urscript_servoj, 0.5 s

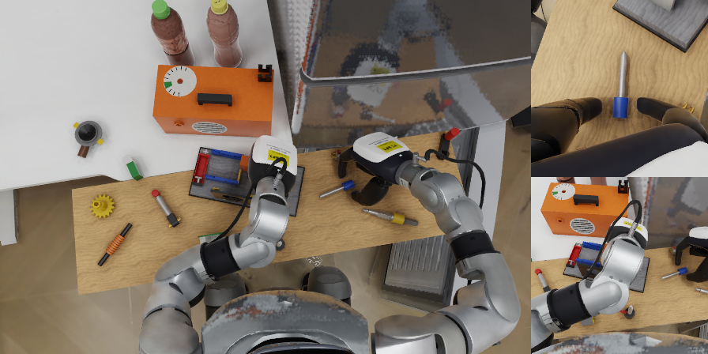R joints -11 -59 27 13 -17 -19 29, 280 -168 23, -31 42 -85, 91 39 -14, 38, tips -19 95 191, -19 147 197, -18 100 111, -38 101 107, -57 106 101. L joints -26 10 -59 -10 93 45 -74, 283 -8 48, -13 -5 -99, 98 -19 -12, 28, tips 10 100 190, 12 144 195, 12 102 112, 31 108 109, 49 113 101. Camera 117 22 891, 21 -1 -98, -5 -100 0
servoj([-0.1970, -1.0382, 0.4767, 0.2320, -0.2922, -0.3255, 0.5128]) # right
rq_move(161) # right
set_thumb([-0.019, 0.095, 0.191]) # right
set_index([-0.019, 0.147, 0.197]) # right
set_middle([-0.018, 0.100, 0.111]) # right
set_ring([-0.038, 0.101, 0.107]) # right
set_little([-0.057, 0.106, 0.101]) # right
servoj([-0.4596, 0.1730, -1.0382, -0.1824, 1.6242, 0.7829, -1.2951]) # left
rq_move(186) # left
set_thumb([0.010, 0.100, 0.190]) # left
set_index([0.012, 0.144, 0.195]) # left
set_middle([0.012, 0.102, 0.112]) # left
set_ring([0.031, 0.108, 0.109]) # left
set_little([0.049, 0.113, 0.101]) # left

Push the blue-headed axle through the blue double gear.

servoj([-0.1973, -1.0222, 0.4909, 0.2815, -0.3109, -0.3611, 0.4799]) # right
rq_move(169) # right
set_thumb([-0.019, 0.094, 0.191]) # right
set_index([-0.019, 0.147, 0.198]) # right
rq_move(255) # left
set_index([0.012, 0.143, 0.195]) # left
